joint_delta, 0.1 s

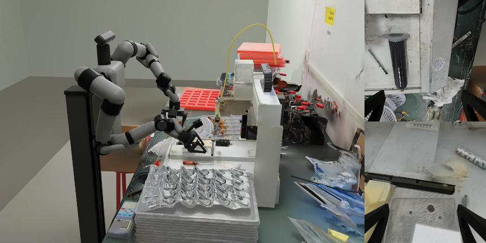R joints 27 2 -29 -137 -14 58 8, 451 -27 209, 82 14 -56, 17 -99 0, 81. L joints -53 73 -76 -143 -6 59 -58, 285 174 244, -5 -1 -100, -100 0 5, 89. Camera 532 -1752 972, -10 93 -34, 99 10 0

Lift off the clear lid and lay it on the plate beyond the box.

R501497502502499495502458 L500500500500500500500499
